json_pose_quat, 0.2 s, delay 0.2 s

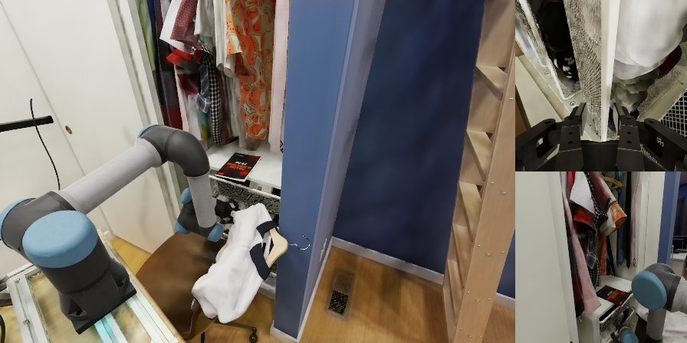R 622 153 -250, 66 -44 -61, 74 21 64, 32. Camera 24 -549 636, 60 57 -56, 68 -73 -1
{"arm": {"position": [0.622, 0.153, -0.250], "rotation": [0.434, 0.624, 0.645, 0.080], "gripper": 0.032}}

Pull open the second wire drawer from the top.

{"arm": {"position": [0.622, 0.153, -0.264], "rotation": [0.433, 0.625, 0.645, 0.080]}}
